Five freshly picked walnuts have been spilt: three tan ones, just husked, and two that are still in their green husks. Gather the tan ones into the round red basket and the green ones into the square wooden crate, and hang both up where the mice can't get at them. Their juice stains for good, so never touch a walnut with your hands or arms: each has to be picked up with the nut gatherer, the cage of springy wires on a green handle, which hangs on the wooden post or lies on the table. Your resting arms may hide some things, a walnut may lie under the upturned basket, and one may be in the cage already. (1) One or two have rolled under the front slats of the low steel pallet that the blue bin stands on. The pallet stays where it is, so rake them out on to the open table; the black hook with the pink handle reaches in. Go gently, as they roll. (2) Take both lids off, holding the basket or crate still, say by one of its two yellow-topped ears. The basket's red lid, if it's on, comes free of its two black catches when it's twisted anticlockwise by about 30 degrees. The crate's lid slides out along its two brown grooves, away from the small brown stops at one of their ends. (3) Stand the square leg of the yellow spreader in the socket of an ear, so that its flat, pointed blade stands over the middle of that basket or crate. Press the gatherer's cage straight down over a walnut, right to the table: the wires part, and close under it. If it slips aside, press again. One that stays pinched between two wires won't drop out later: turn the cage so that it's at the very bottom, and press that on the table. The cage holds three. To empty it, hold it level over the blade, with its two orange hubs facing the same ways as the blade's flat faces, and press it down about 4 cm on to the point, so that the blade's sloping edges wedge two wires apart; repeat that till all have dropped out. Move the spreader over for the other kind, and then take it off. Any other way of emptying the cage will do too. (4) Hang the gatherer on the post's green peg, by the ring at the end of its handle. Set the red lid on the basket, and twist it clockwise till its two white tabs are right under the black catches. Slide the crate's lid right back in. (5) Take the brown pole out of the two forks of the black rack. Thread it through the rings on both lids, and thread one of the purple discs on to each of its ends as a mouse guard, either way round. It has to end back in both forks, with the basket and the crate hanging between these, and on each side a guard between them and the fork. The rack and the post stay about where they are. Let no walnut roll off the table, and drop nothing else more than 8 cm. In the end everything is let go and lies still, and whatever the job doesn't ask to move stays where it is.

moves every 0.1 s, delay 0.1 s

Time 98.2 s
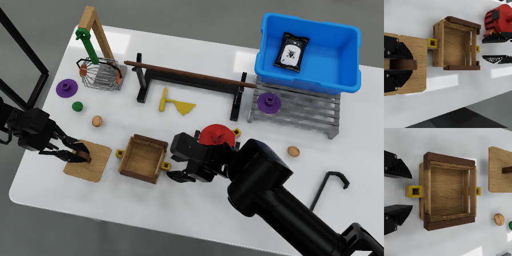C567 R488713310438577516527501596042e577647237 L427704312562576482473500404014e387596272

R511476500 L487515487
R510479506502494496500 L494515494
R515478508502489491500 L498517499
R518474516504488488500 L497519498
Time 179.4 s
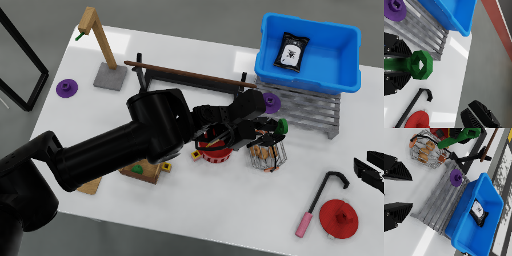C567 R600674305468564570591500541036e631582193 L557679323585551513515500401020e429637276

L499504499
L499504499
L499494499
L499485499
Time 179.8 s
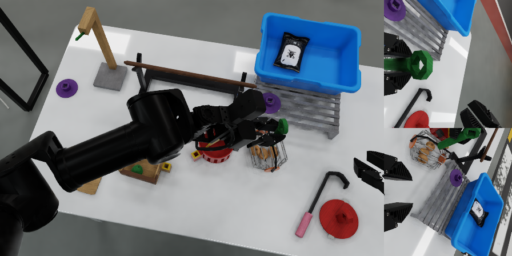C567 R600674305468564570591500541036e631582193 L557679323584552513516500401020e429636276

L500468499
L502455502
L494447506502497499490
L484446507501494499490e492495502
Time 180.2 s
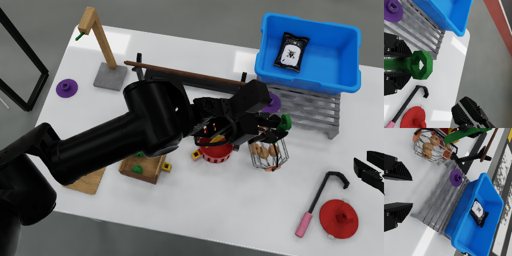C567 R600674305468564570591500541036e631582193 L555666322583554514517499402020e427634278

L474447509502492499490e488499497
L469450508501490498490
L466468510501490498490
L466484510502490499490
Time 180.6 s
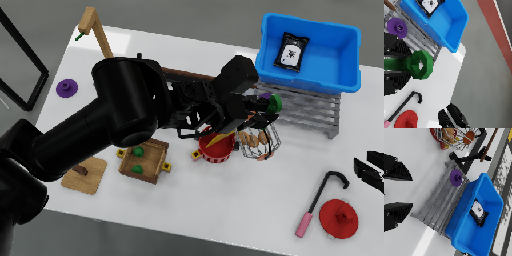C567 R600674305468564570591500541036e631582193 L543649326581553525530499405020e422633276

L467496508501490500490
L480495504501494499490
L483495504501495499490
L483495504500495499490
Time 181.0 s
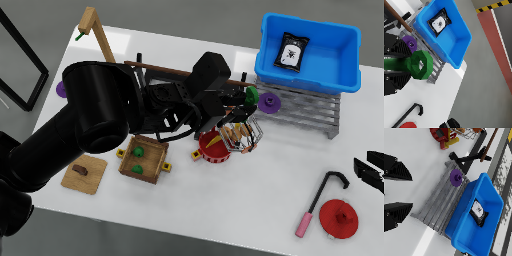C567 R600674305468564570591500541036e631582193 L532650328578553534540499409020e416635271

L483495505501495499490
L487495504501496499490
L490495502501497499490
L492495503501497500490
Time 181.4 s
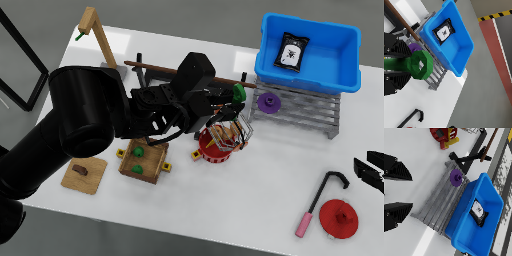C567 R600674305468564570591500541036e631582193 L526650330575553539546499411020e413636268

L493496502
L494495502501498499490
L493495502501498499490
L494495502501498499490
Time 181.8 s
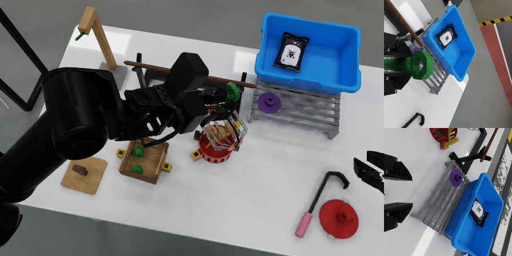C567 R600674305468564570591500541036e631582193 L523650330574554541549499413020e411636267

L496494502
L500495500
L501495501
L501495501
